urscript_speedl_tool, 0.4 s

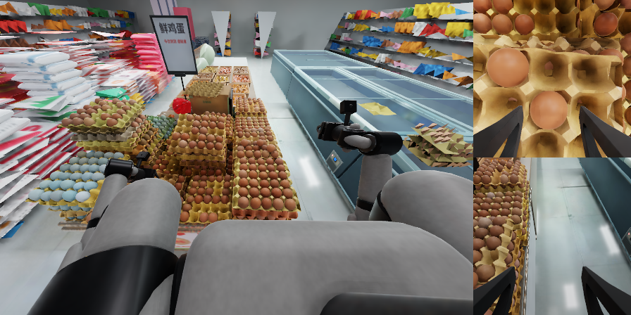R 384 317 482, 8 41 91, 100 0 -8, 60. L -418 548 386, 3 88 47, 100 -1 -4, 51. Base. Camera 738, 0 72 70, 100 -1 0

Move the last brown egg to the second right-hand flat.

speedl(in_tool([0.000, 0.000, 0.000, 0.00, 0.00, 0.00]), a=5) # right
rq_move(86) # right
speedl(in_tool([-0.006, -0.002, 0.013, 0.00, 0.01, 0.00]), a=5) # left
rq_move(113) # left
set_base([0.000, 0.000, 0.000])
